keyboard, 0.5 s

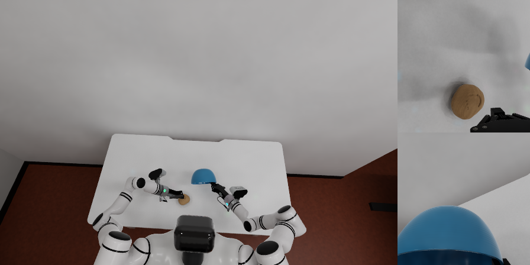R 87 1218 351, -52 46 72, 78 59 19, 4. L -89 1232 276, 60 80 -3, 80 -59 10, 0. Camera 1320, 0 87 49, 100 0 0

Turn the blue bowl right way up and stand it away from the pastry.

R> s25 k19 e16 j22 x4 L> r2 k12 q23 l1 z40
